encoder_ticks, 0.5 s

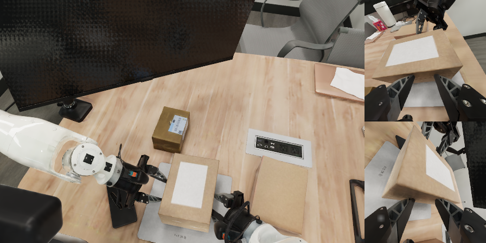R joints -137 -56 124 -126 -15 -31 54, 283 -244 118, 51 62 -59, 72 6 69, 44. L joints 0 -49 32 -125 -58 17 3, 281 -83 128, 12 -74 -66, -98 3 -20, 45. Camera 33 -205 839, 57 14 -81, 24 -97 0
490,1413,3454,615,1875,1698,2664,44,2046,1490,2417,626,1385,2241,2078,45

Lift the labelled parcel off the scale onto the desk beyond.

642,1526,3372,703,1923,1739,2680,44,2035,1426,2348,726,1326,2266,2030,45
